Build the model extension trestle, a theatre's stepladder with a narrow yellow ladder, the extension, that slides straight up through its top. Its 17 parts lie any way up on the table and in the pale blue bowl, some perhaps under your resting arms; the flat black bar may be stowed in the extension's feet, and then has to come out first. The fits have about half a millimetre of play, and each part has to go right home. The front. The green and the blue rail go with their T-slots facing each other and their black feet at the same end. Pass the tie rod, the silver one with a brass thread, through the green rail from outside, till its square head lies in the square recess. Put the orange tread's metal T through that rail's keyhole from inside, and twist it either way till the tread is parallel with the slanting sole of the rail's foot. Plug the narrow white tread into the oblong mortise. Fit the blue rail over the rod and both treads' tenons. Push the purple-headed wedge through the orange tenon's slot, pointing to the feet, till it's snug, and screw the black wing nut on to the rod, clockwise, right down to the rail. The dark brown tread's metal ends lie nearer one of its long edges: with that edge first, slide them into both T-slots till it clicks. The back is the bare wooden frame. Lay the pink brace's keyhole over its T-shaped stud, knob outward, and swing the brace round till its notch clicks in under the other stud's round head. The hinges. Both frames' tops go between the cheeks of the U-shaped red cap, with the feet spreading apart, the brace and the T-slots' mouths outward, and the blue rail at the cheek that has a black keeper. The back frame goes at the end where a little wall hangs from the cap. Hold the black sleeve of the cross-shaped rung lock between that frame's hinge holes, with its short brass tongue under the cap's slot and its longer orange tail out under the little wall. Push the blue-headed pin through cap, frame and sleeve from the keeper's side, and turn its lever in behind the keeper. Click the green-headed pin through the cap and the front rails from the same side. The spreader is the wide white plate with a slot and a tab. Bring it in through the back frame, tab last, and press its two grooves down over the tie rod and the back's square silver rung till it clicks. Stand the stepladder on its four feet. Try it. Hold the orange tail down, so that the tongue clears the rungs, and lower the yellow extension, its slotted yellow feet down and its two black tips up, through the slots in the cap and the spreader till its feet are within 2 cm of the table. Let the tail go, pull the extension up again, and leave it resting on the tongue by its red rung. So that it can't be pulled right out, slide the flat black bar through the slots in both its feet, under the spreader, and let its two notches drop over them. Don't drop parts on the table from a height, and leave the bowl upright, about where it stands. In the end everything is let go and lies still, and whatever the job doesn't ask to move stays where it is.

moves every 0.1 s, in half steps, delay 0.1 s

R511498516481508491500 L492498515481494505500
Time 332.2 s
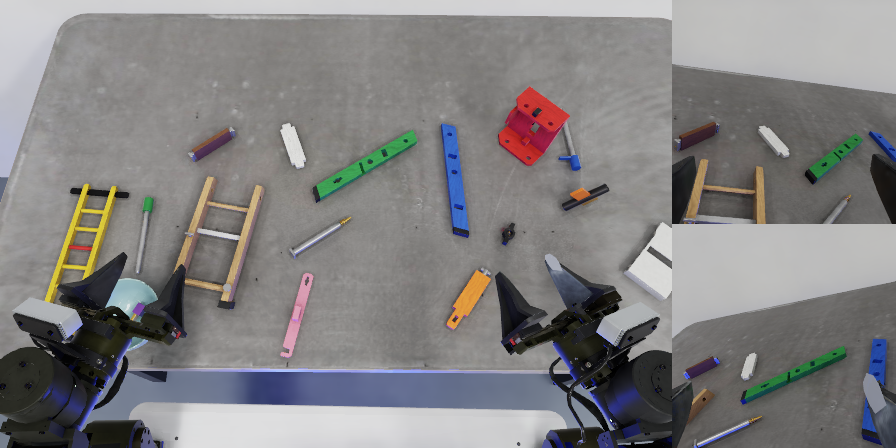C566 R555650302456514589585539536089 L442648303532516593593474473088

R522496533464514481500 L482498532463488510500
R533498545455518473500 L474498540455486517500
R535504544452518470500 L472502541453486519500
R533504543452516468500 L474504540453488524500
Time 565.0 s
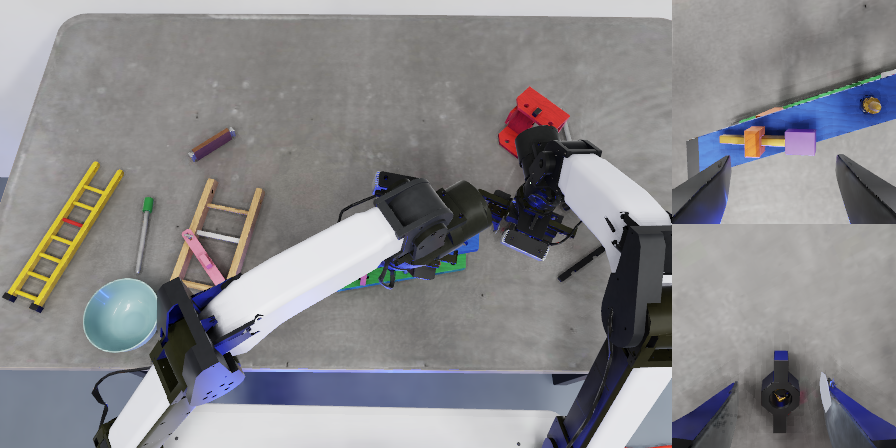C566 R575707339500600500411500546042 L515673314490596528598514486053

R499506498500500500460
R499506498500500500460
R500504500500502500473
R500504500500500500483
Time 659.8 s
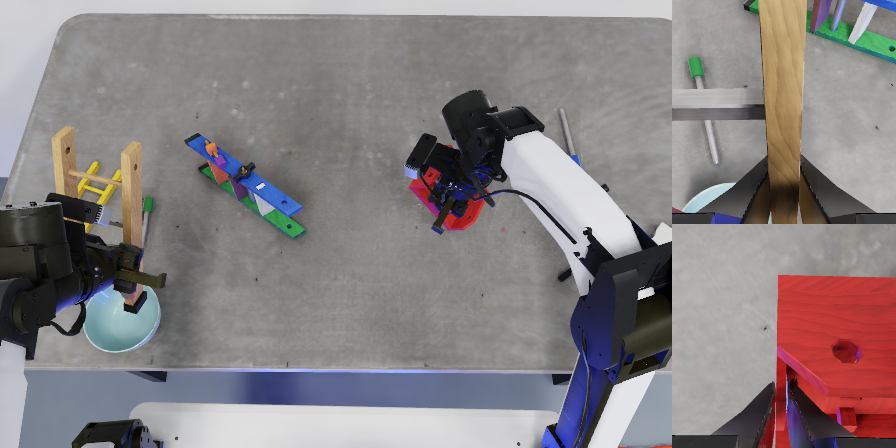C566 R539688338480598502541506591005 L431660311514582555597501474012

R452480424486442525497
R452476424488442530497
R452474424488444532497
R452472424491446536497
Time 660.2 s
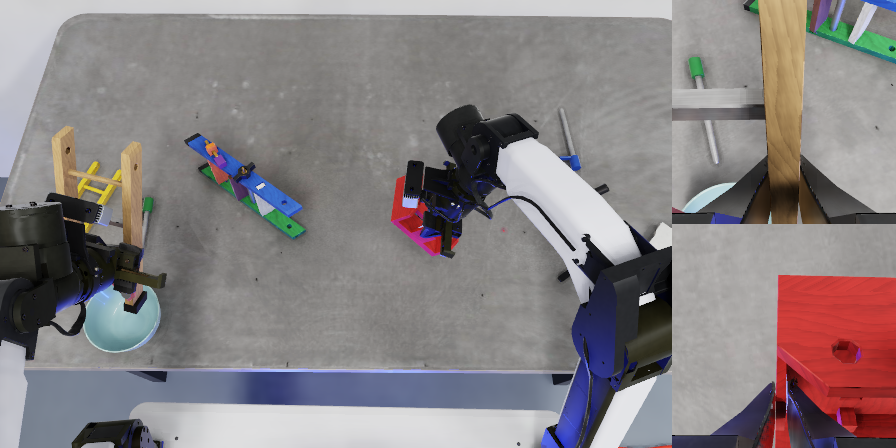C566 R532687326467593484508520598005 L431660311514582555597501474012

R451470422492446538497
R454468424493448541497
R454466425494450545497
R455466427495454549497
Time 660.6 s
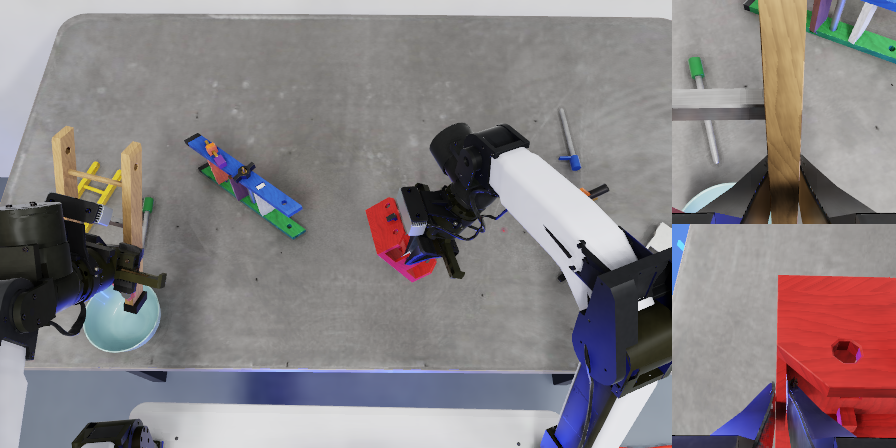C566 R524684313454582466474524594005 L431660311514582555597501474012

R454466430495456551497
R453470434496460553497
R452474439497462555497
R456504446498468554497
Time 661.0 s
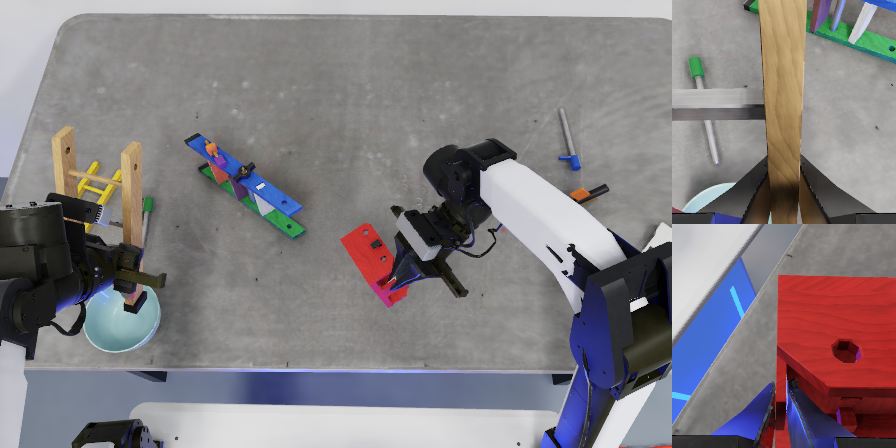C566 R517682303442565451447516583005 L431660311514582555597501474012

R458528454500474554497
R470538473502484537497
R480536489504490524497
R488514495504496513497
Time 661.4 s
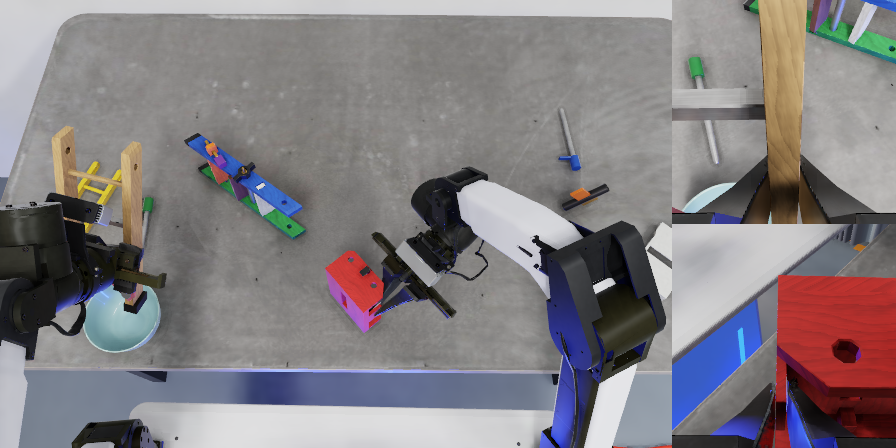C566 R512693297436551443436504577005 L431660311514582555597501474012

R492496494502498508497
R493484496502498506497
R493482496
R492482494
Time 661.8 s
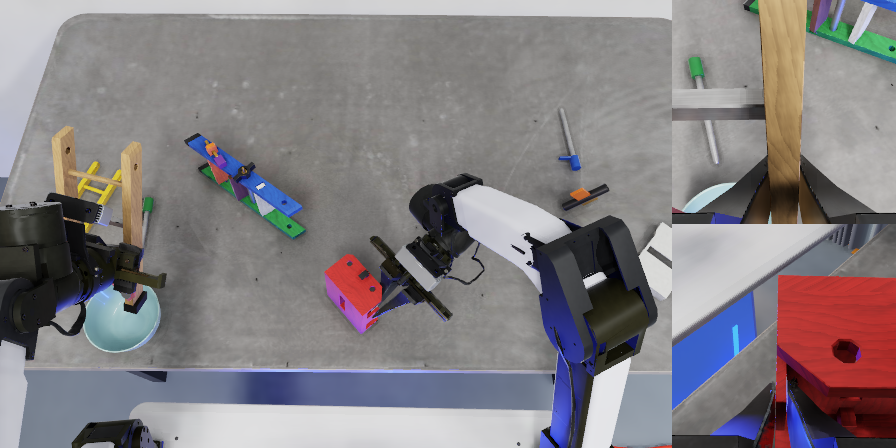C566 R512693297435551444436502576005 L431660311514582555597501474012

R494482493
R494484493
R494484493
R494482493
R494482493
R494484493
R494484493
R494482493
R494482493
R494484493
R494484493
R494482493
R495482495
R495484495
R496484493
R496484493
R496484493
R496484493
R494484493
R494484493
R496486495
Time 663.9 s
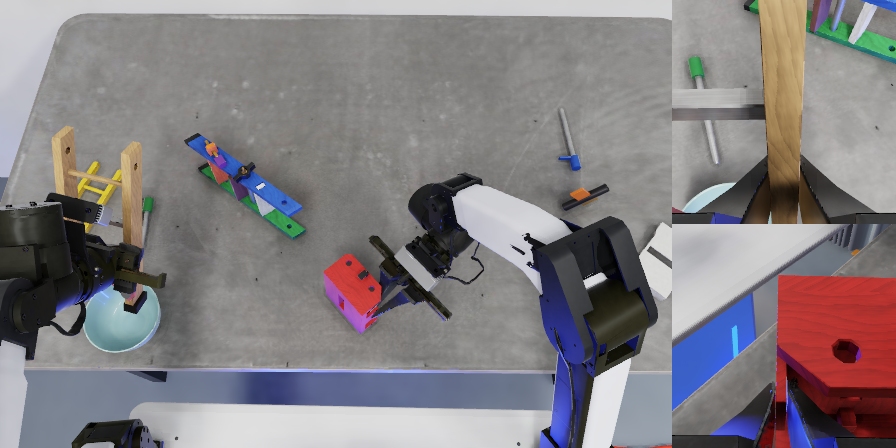C566 R512693297435551444435502576005 L431660311514582555597501474012

R496486495
R497488497
R495494495499500504497
R495500495498500507497
R495498495500500506497
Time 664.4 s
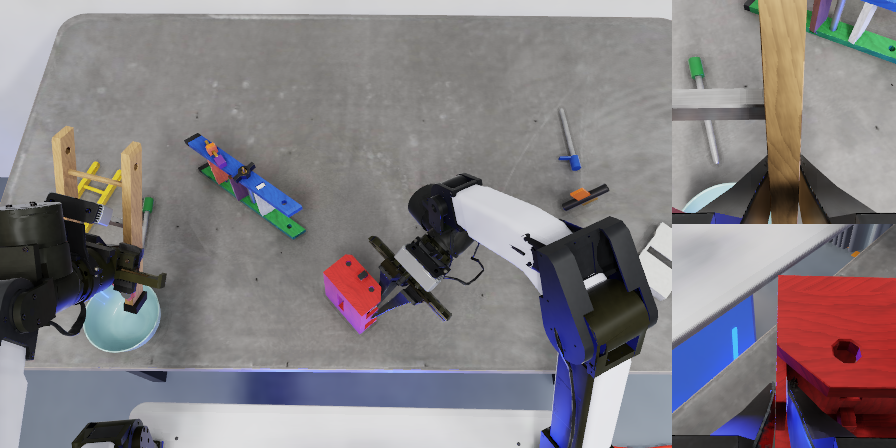C566 R511693297435550443435502576005 L431660311514582555597501474012

R495498497
R496496499
R496496499
R497494497
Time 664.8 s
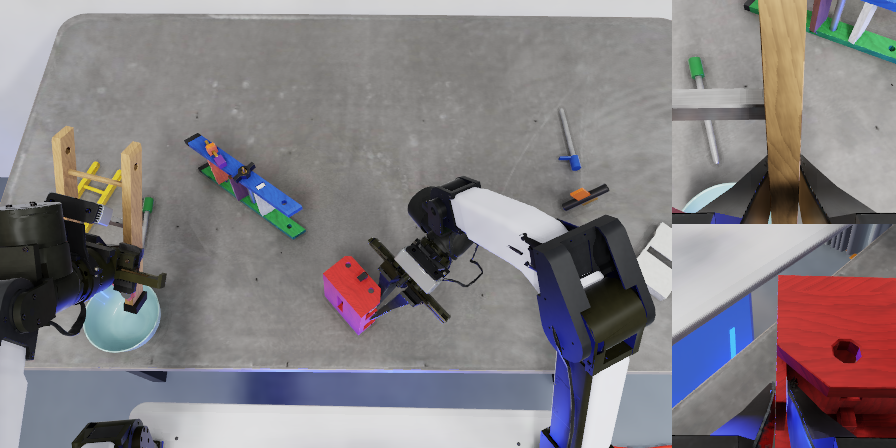C566 R511694297434550444435500576005 L431660311514582555597501474012

R497494497
R499494496
R499494496
R499494496
R499494496
R499494496
R499494496
R497494497
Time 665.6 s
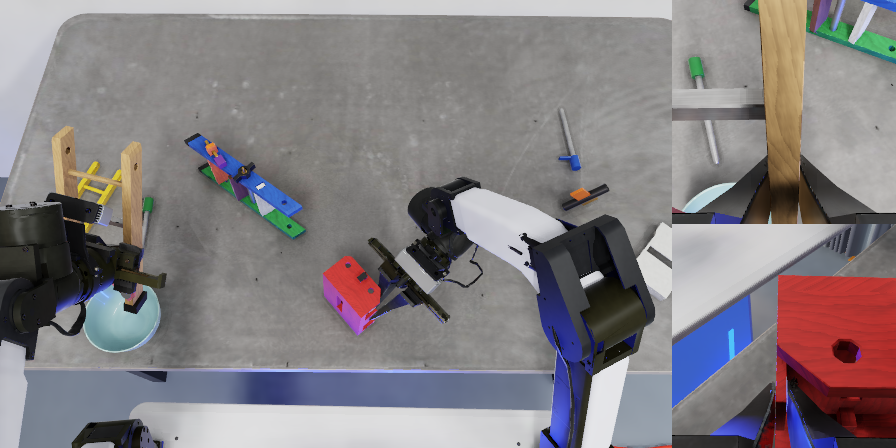C566 R511694297434549444435500576005 L431660311514582555597501474012

R498496499
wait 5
R501500502
R501506504499500498497
R501506504
R501504502
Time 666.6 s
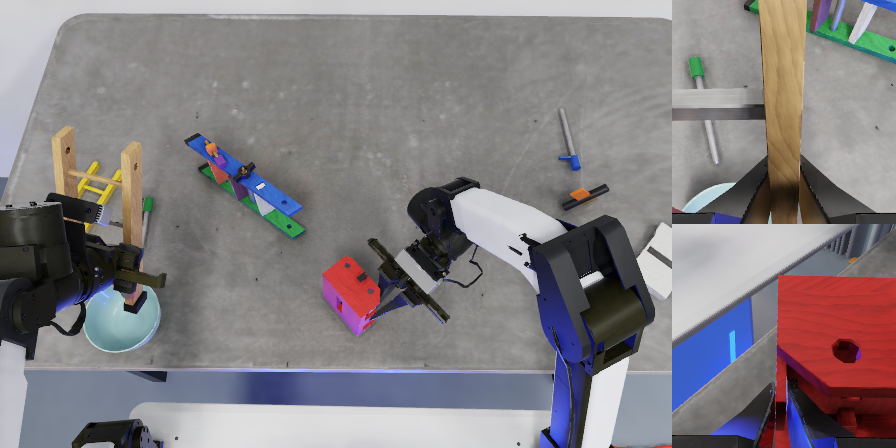C566 R511694297434549443435501576005 L431660311514582555597501474012

hold
R502502501
R502502501
R502504501
R502504501
R502502501
R502502501
R502504501
R502504501
hold
R502502501
R502502501
R501504502
R502502501
R502502501
hold
R502504501
R502504501
R502502501
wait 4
R502504501
R502506501
R502506501
R502506501
R502506501
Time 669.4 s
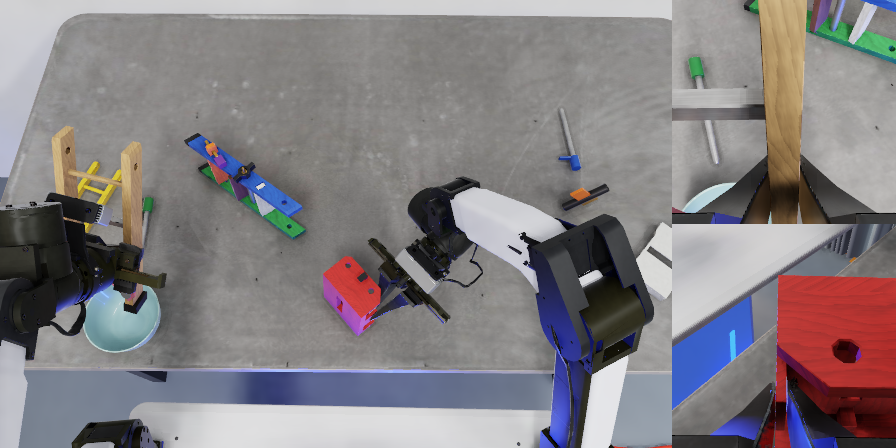C566 R511694297434549443435500576005 L431660311514582555597501474012

R502506501
R502506501
R502506501
R502504501
R502504501
R502504501
R502504501
R502504499
R502504499
R502504499
R502504499
R502504499
R502504499
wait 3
R502504499501498498516 L515498546515500510490
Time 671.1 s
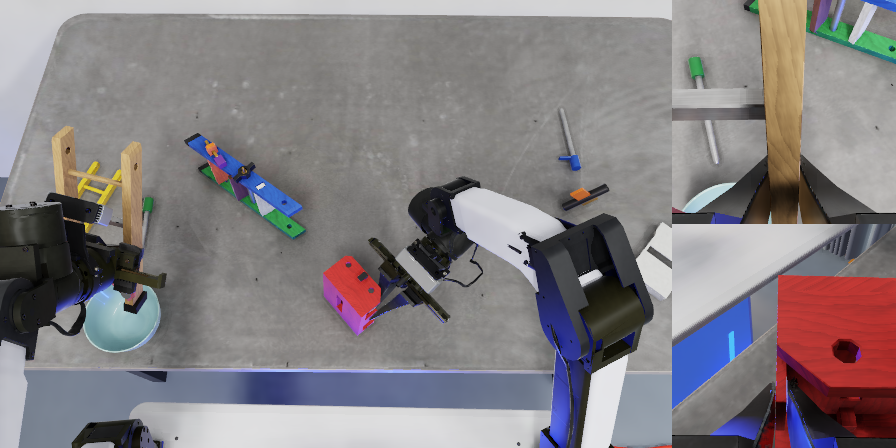C566 R511695297434549443435500576006 L431660311514582556596502474012

R502504499501498498516 L530498593531500521490
R516482514500500500512 L549488617543496519490
R526454528495502505500 L558478613547490514490
R545444527495502505500 L573464598549486505490
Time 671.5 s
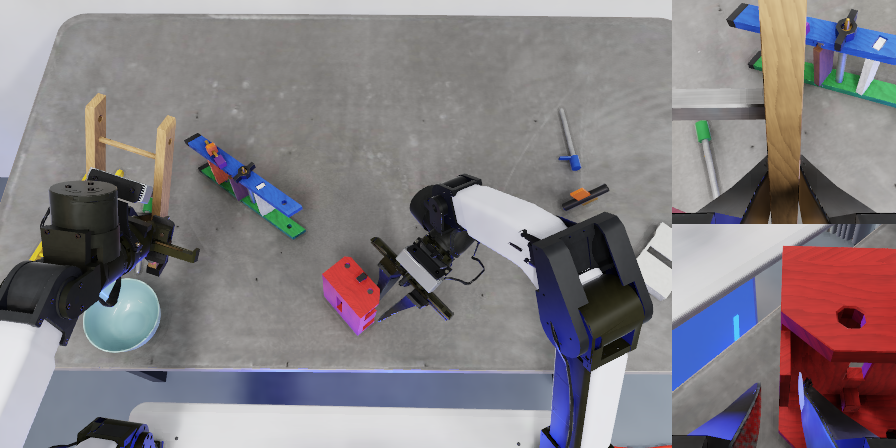C566 R515694301436553444435501576019 L441659328508570571595517473012

R552444515495500505500 L580458588549486497490
R559452490496500507500 L591452572549486489490
R563458472496500509500 L594450561549484482490
R537470475496500507500 L600448545547484475490
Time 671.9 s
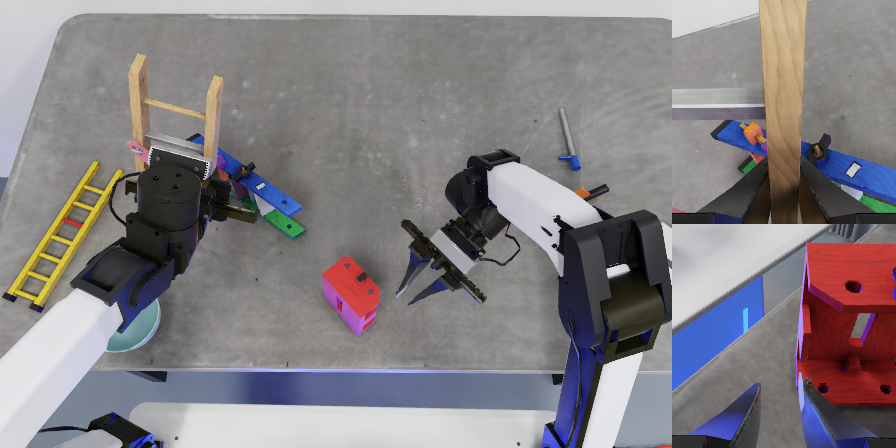C566 R528688301437553444435502576019 L460652342506546589597519483012

R507478488496500507500 L601448536545484469490
R507476490498502509500 L606448523542486464490
R525468485496502507500 L608448514540486458490
R544448494500504508500 L608450501538486450490
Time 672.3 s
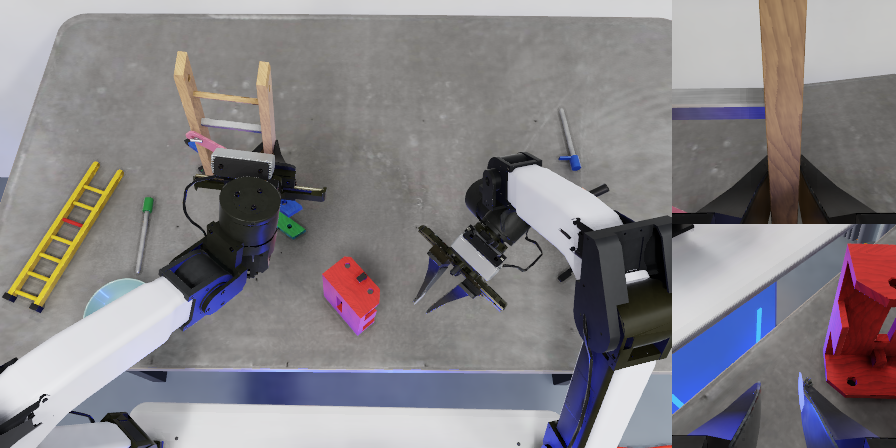C566 R533687299437553443434502575019 L482644347507520598600502492012

R551432505505506509500 L608458493535486447490
R537422544523508508508 L605472481530486444490
R519422578537510506508 L601484474525488441490
R498416590543510505512 L592502464519492441490
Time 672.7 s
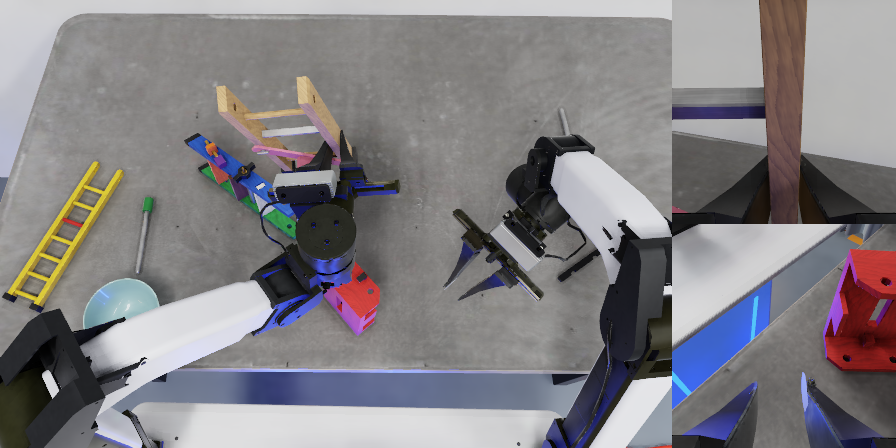C566 R542676308435561454437490577026 L504639344504499600595470495012

R487410587538512504508 L586516459517494441490
R475402575532514504513 L566522463512494453490
R467396567528516503509 L549526468506496463490
R456390552523518502505 L524516483503498481490
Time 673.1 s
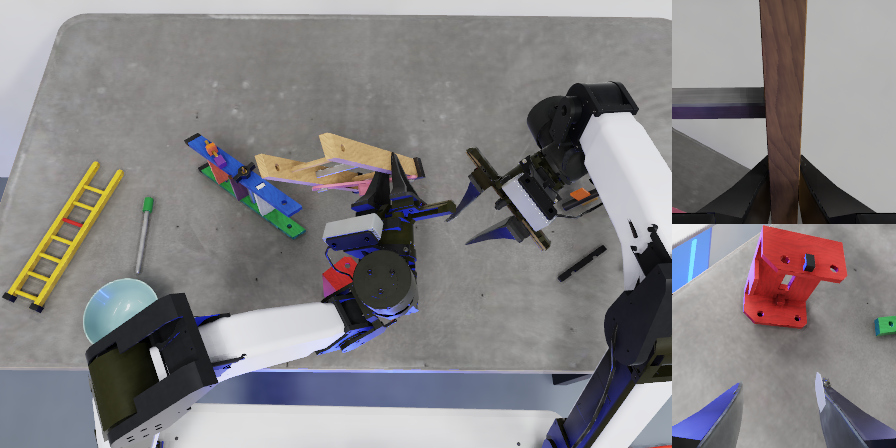C566 R539659326434572479442469575041 L518642336499489599580440495012

R449386541519520503500 L509512495500498494490
R442386524514522504500 L501508502
R437384513510524506500 L502510501
R431388492503530503500 L502512501497500505490
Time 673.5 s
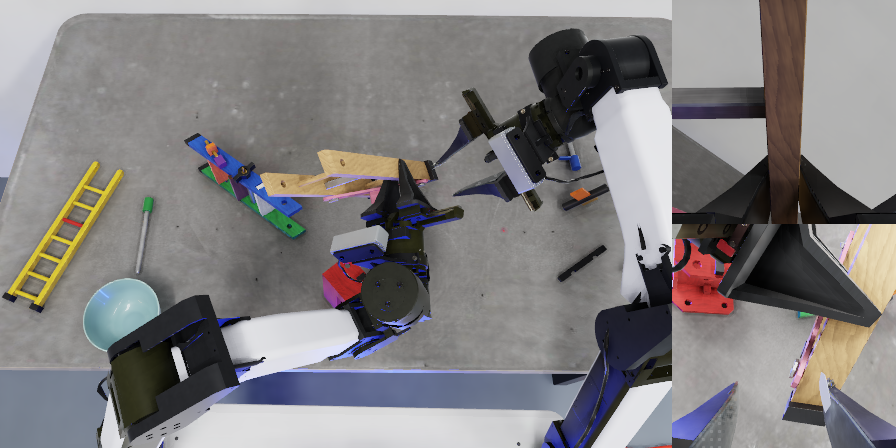C566 R530639333435576499452460578041 L518641335497488599578437495012

R427394477495534504500 L502512501497500505490
R430420457483542498500 L504512501498502507490
R436444441474546495500 L504512501498502507490
R446474461479540500500 L504512501498502507490
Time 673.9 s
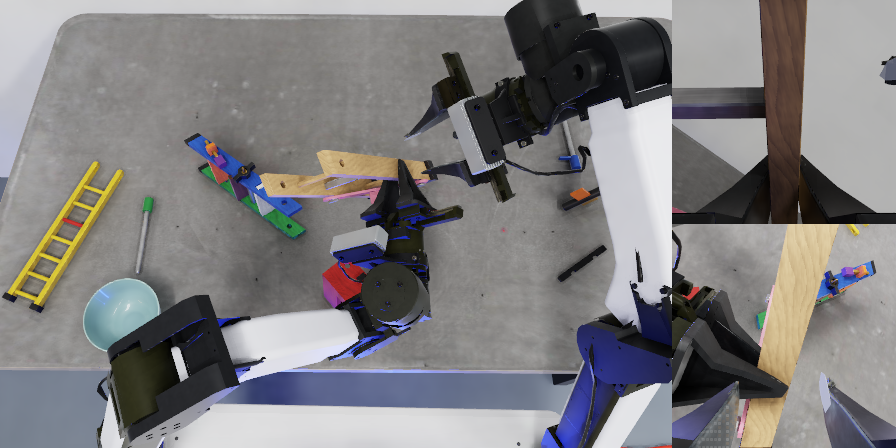C566 R519627327439579509469466589041 L518641336497489599578437495012

R455488486491530505500 L504512501498502507490
R471492502498514507500 L504512501498502507490
R481488497498504509500 L504512501498502507490
R489488491498498507500 L504508501
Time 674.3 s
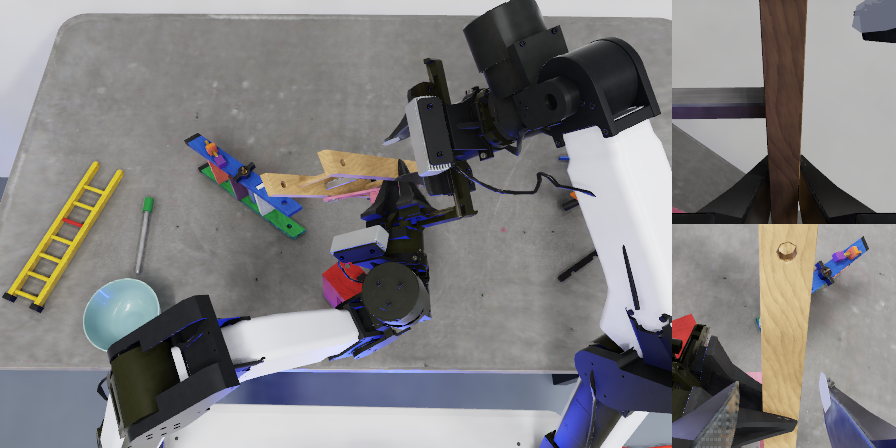C566 R515627327442580515482469593041 L518642336497489599578438495012

R489488489498496507500 L504506501
R488488487498494509500 L502504499
R488488487498494509500
R488486487498494509500
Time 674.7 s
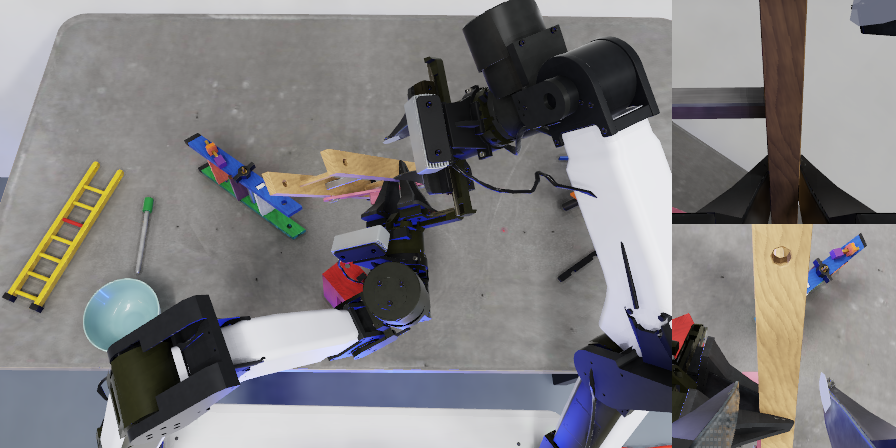C566 R515627327443581516482469594041 L519642336498489599579439495012

R488484487498494509500
R488486487498494509500
R489488484498494507500
R489488484498494507500
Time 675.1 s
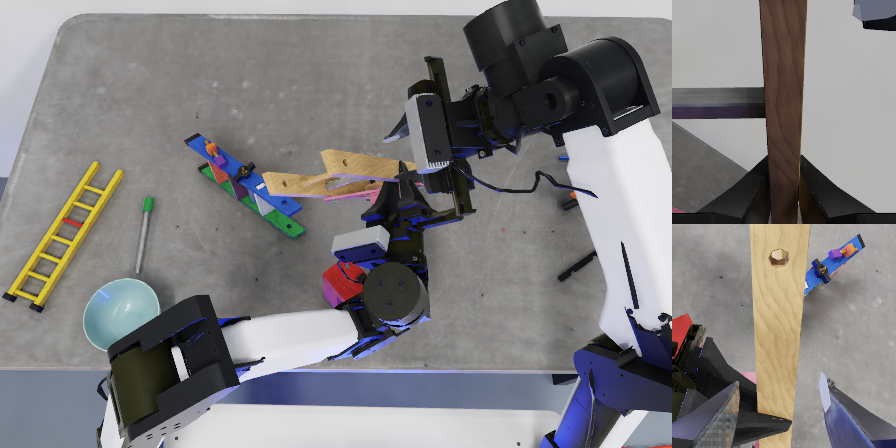C566 R515627327443580516482469593041 L519643336498489599579439495012

R487488485498494509500
R488488487498494509500
R488488487498494509500
R488486487498494509500
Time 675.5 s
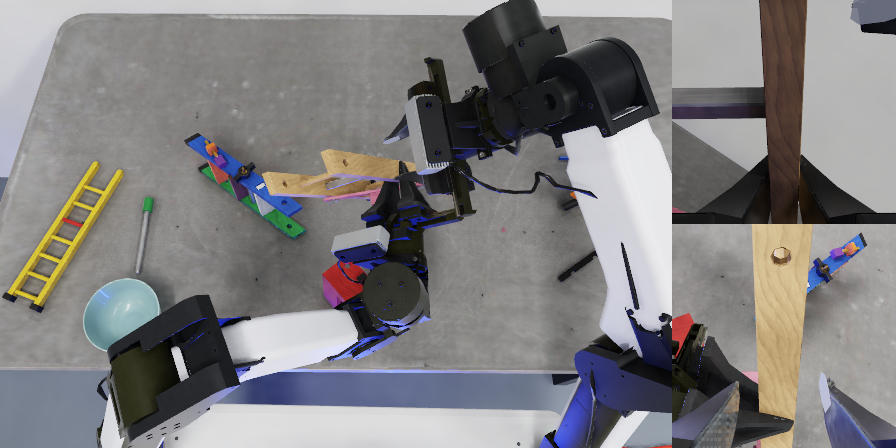C566 R515627327443581516482469593041 L519643336498489599579439495012

R488486487498494509500
R488486487498494509500
R488486487498494509500
R488486487498494509500
R490488488498494507500
R493492491
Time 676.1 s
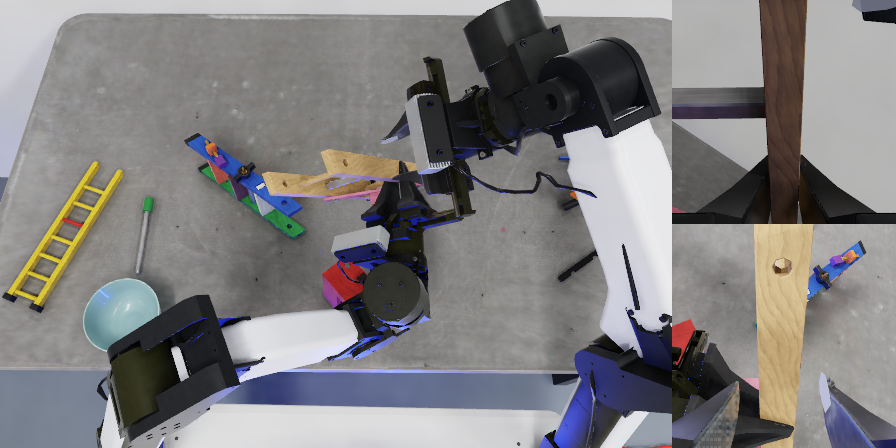C566 R514625326440579515482469593041 L519643336498489599579439495012

R496498495
R497502497
R497500497
R497500497
R485510498500500500500
R475518501
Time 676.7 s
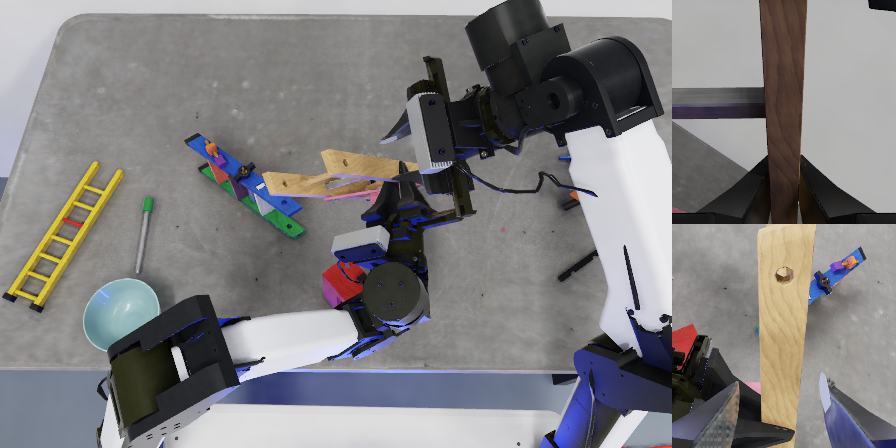C566 R513626325440579513481470593041 L519643336498489599579439495012

R478514504
R485512506
R487512504
R487512504
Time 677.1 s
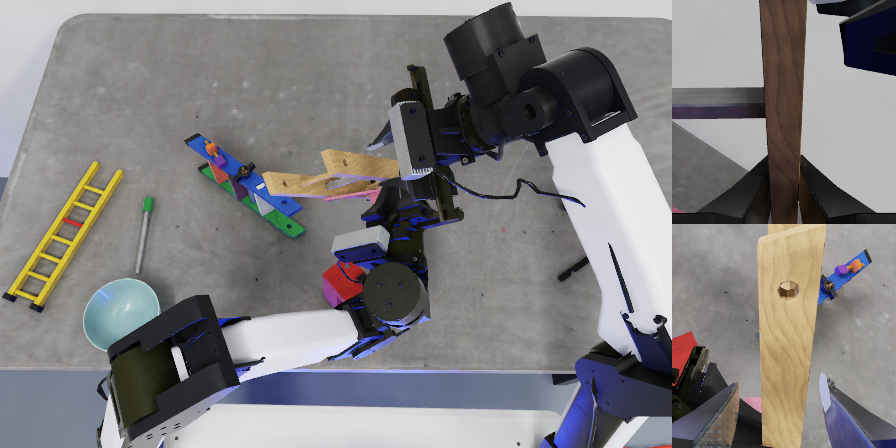C566 R510629326440579513481470593041 L519643336498489599579439495012

R489510505
R492506502
R492506502
R490508503
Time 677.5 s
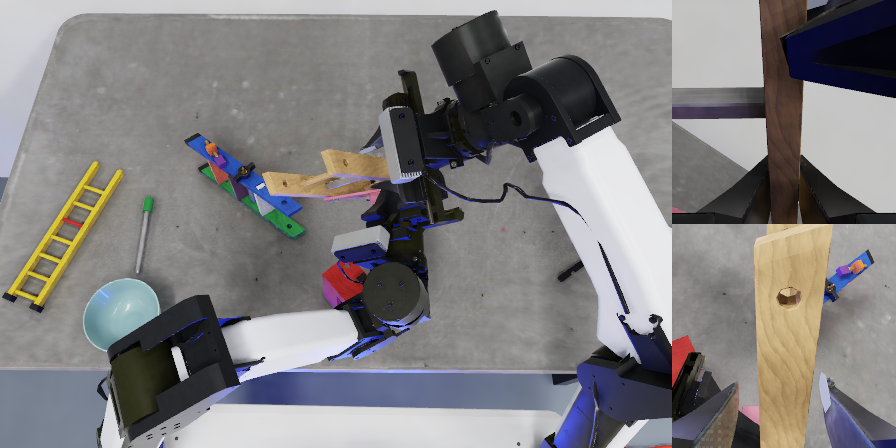C566 R508631326440579513481470593041 L519643336498489599579439495012

R490508503
R494504502
hold
R501498502502502499460
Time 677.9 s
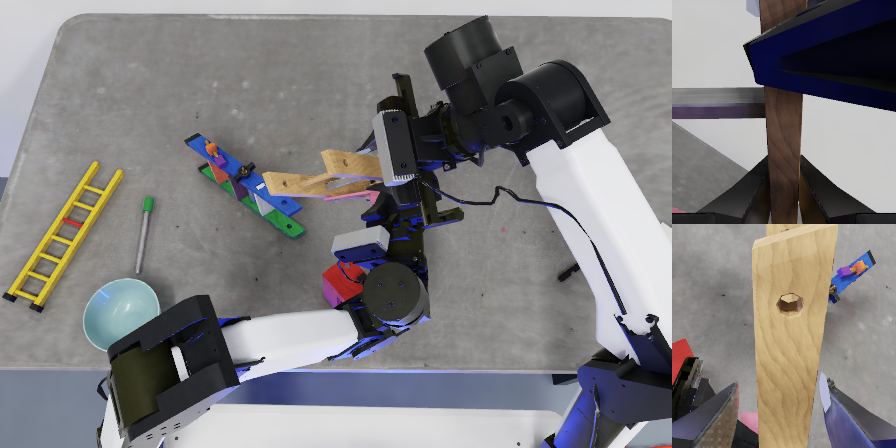C566 R507632327440579514481470593035 L519643336498489599579439495012

R501498502500502500460
R500500500500500500473
R499500498500500500476
R499500498500500500476
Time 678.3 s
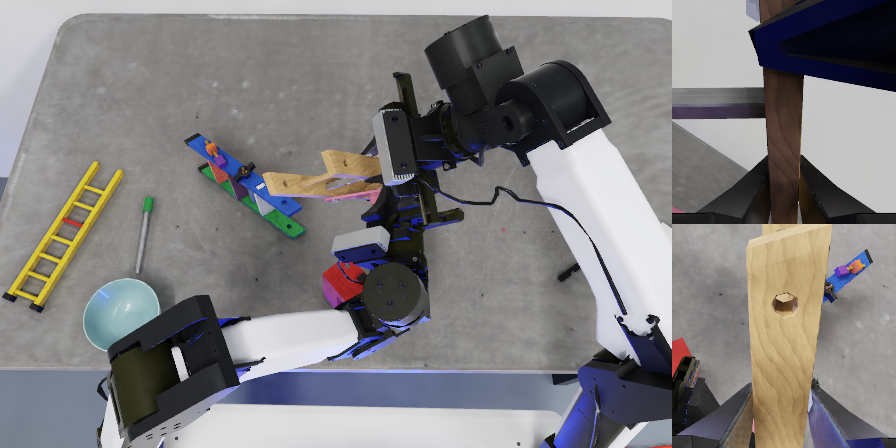C566 R507632327440579514482469593026 L519643335498489599579439495012

R499500498500500500476
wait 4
L501500502500498500515
L501500502500498500515
L498500501500498500512
R499494502
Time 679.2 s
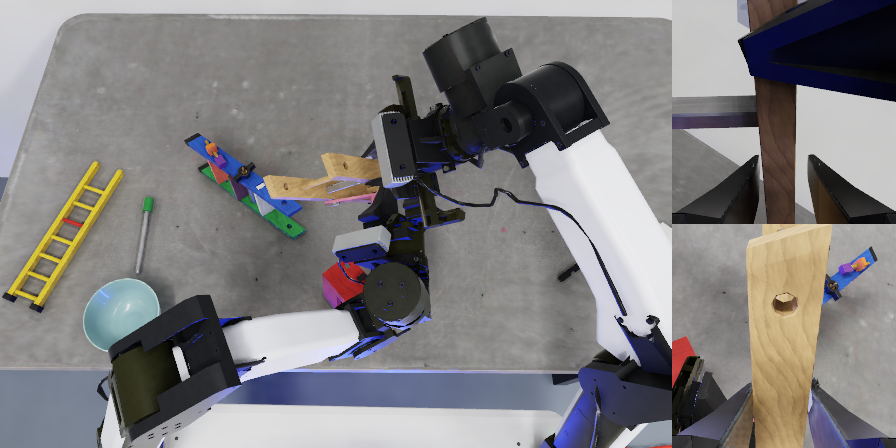C566 R507633326441580514481470594026 L519642336498489599579440495025

R499494502
R499496502
R499496502
R499496502 L498502471
R499496502 L499502442
R535496536500514506490 L499500452
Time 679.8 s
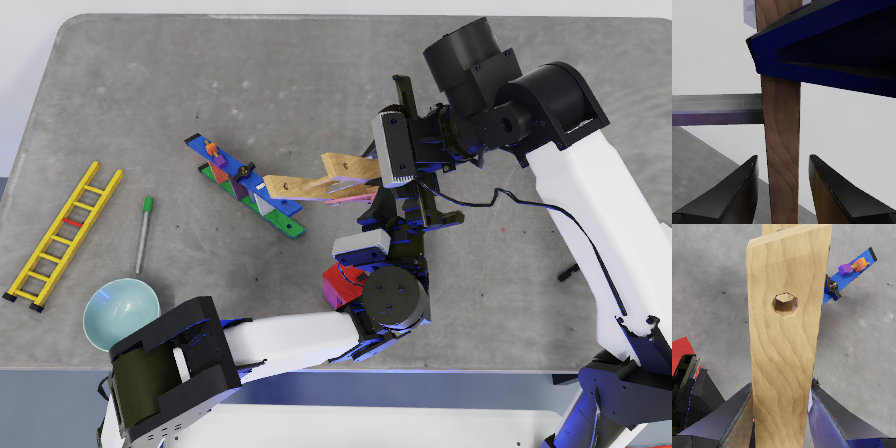C566 R507633326441580514482470594026 L519643331498489599580440495025

R573494567497530513490 L497496480
R603492579498544517490 L492498500
R606488566499546519490 L496500499
R597488529500548521490 L486484485500500515500
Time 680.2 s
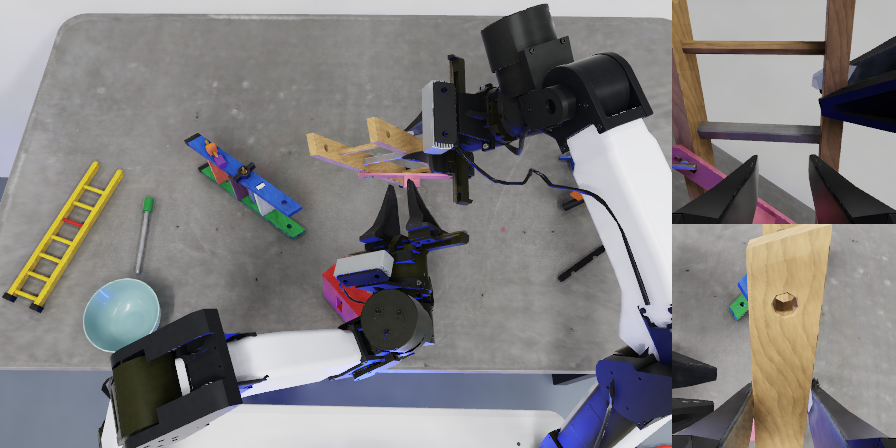C566 R525634338441576527507472596026 L519643328498489599579439495025

R594494503499552519490 L477468471502502529500
R574506461497556519490 L475456486504504545500
R560520440499558519490 L479456506503506555500
R542534428498554517490 L484466523503506563500
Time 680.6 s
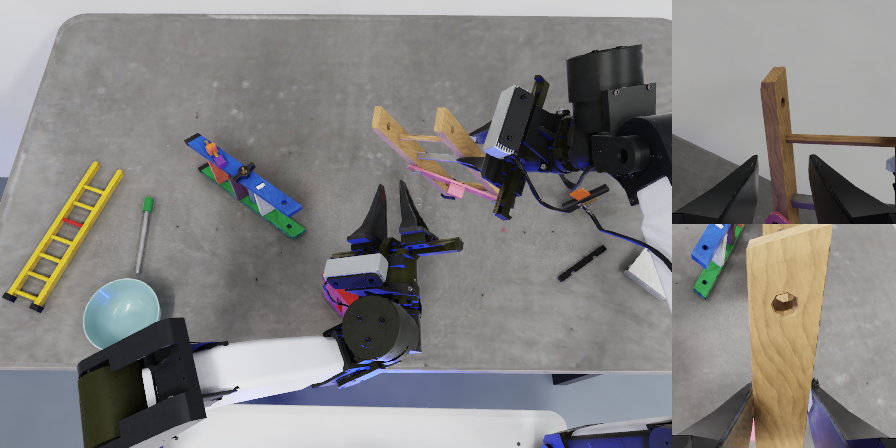C566 R541639328447572545546479586026 L514634327503487599593463492025

R534540435500550516490 L489474526501508564500
R523534454502536514490 L493484527501508564500
R517526470505524509490 L492488525501508564500
R509528487510500491490 L495498526499510563500
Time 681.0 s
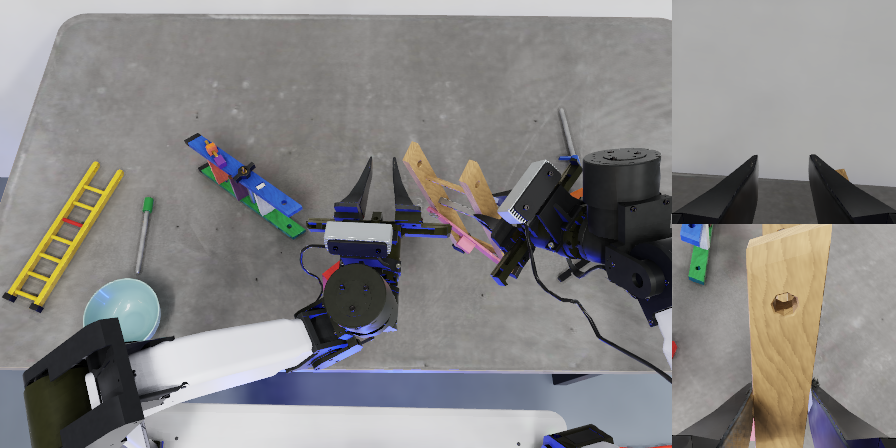C566 R545646318452569554563484576026 L512631332511489599599497488025

R506538492513480473490 L495502526497512563500
R502540506518466460490 L495508526496512561500
R499536513519460455490 L497508526496512559500
R498530517519458455490 L496510524495514557500
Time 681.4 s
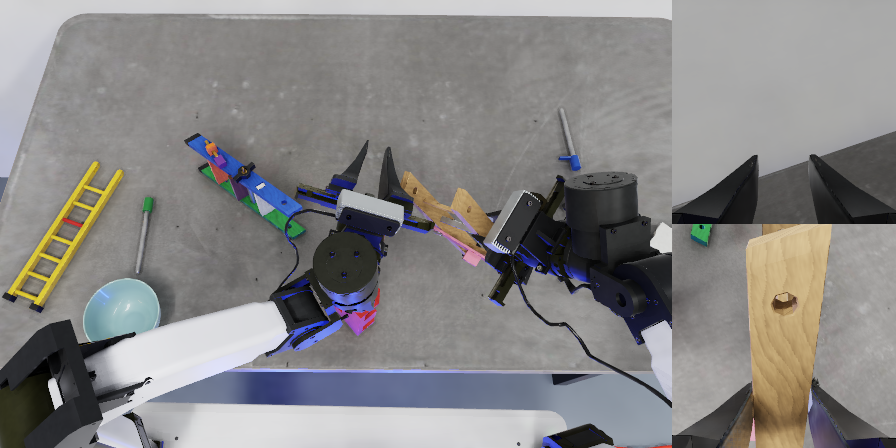C566 R545656317459577549541467585026 L510634338522500598590539480025

R500528516516456454490 L494514524495516557500
R500528516516456454490 L494520522493518556500
R498526517515454456490 L493524521491518557500
R498524517513452457490 L492528517490520555500
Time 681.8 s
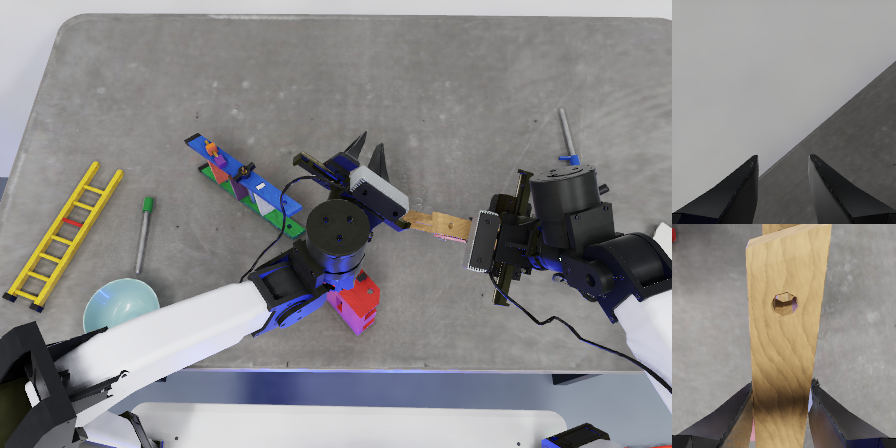C566 R545662319467583545511456589026 L509638342529514595570565470025

R498522517513452457490 L490532515488520553500
R500524515511452458490 L487534514487522551500
R499522513510450460490 L484536511485524550500
R499524513508450460490 L483542507482528548500
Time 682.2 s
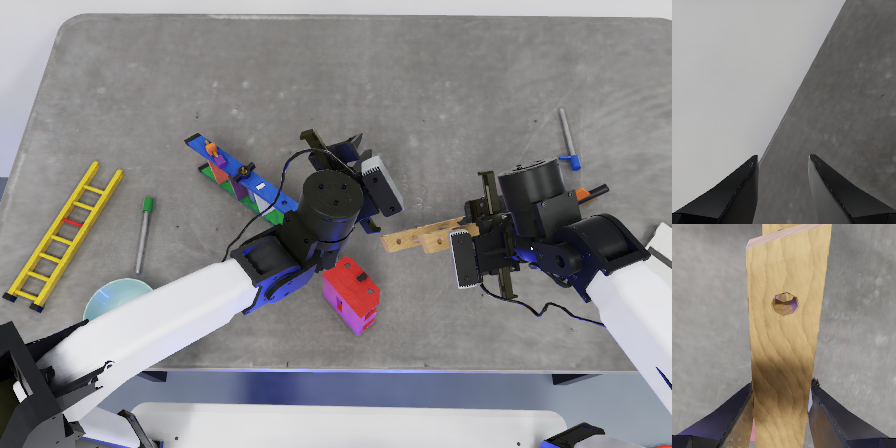C566 R544669322477589538468456584026 L505647345533536587534581453025

R499524513508448460490 L482546503480528549500
R501524510506448461490 L481550497477530546500
R501524510506448461490 L479554493475532544500
R498524509504448462490 L476554488474534540500
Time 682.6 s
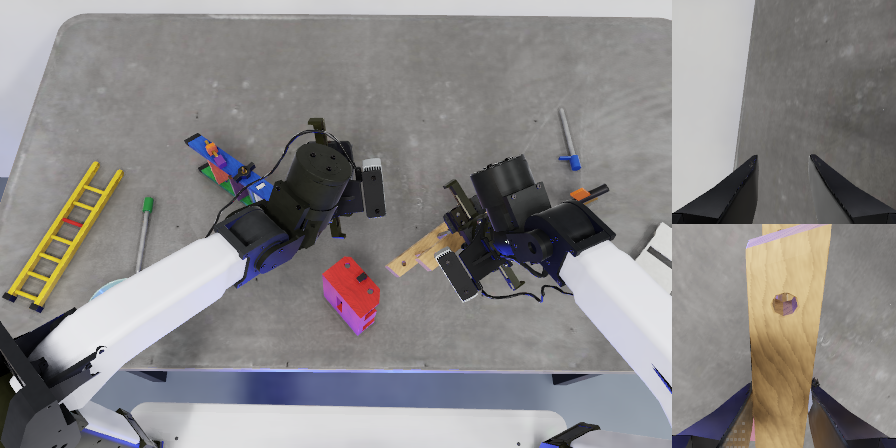C566 R544674323485593534438464570026 L501655346534556575504579439025

R498524507502446462490 L475554484471536539500
R493522506500446463490 L473552476468538534500
R491524507498446463490 L471552471465538531500
R479520506499454467490 L471550462461540525500
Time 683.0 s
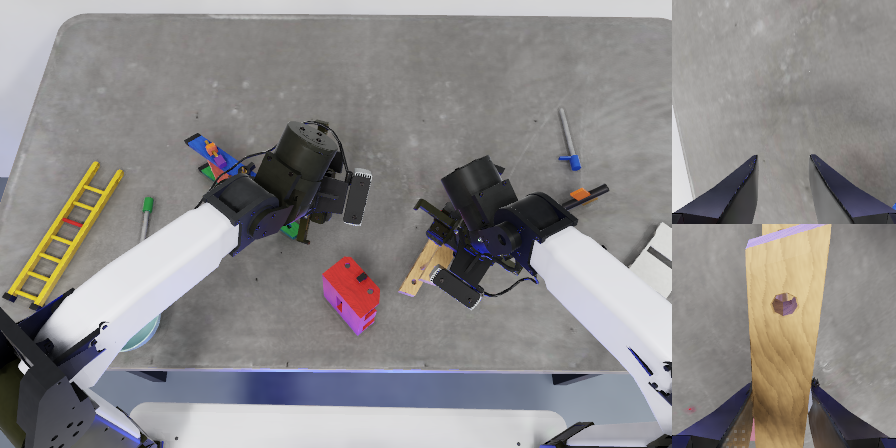C566 R541680324495595530413481545026 L495666343533577554472563427025

R468516503498462471490 L472548458459540524500
R478504502500478484490 L472542452457540516500
R499498502502490491490 L475540447454540513500
R509496504503498495490 L478534444452540505500
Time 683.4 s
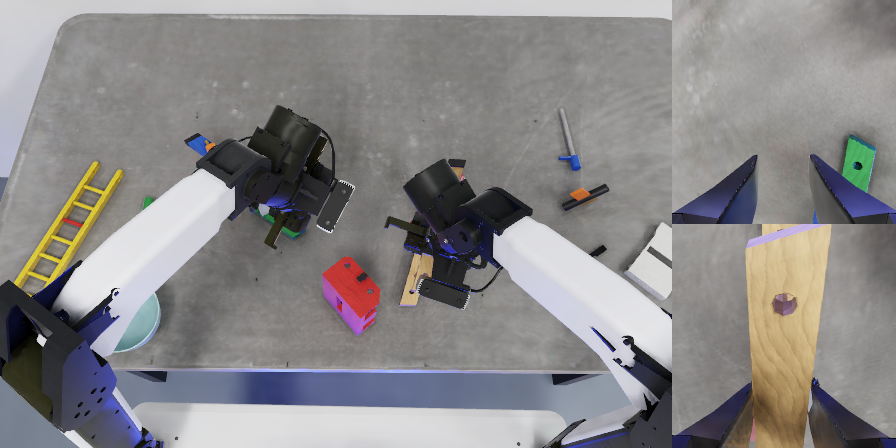C566 R536682324500596528405491530026 L488675335531593519445534424025

R507496504 L479528439451538501500
R507496504 L483520438448536494500
R507496504 L489516439447532488500
R507496504 L498514440445528482500
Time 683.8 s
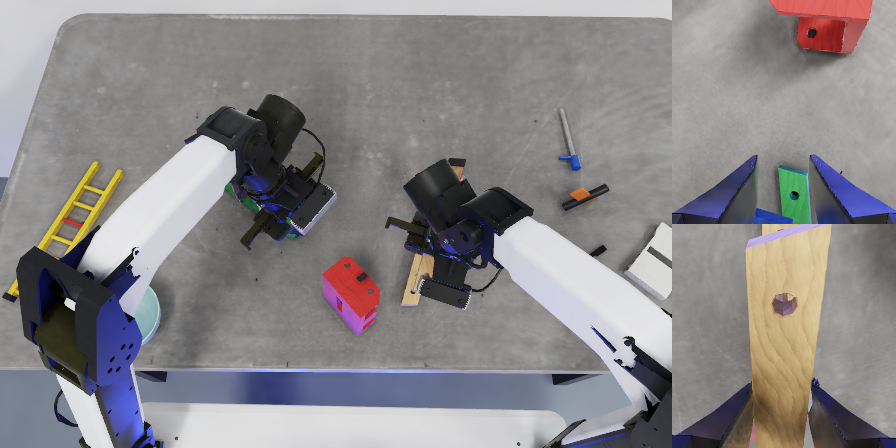C566 R536682324500596528405491530026 L485680326535592482430513430025

R507496504 L504510441444524478500
R507496504 L519518443445518474500
R505498503 L530528442446514471500
R502498501 L536532451463508479500
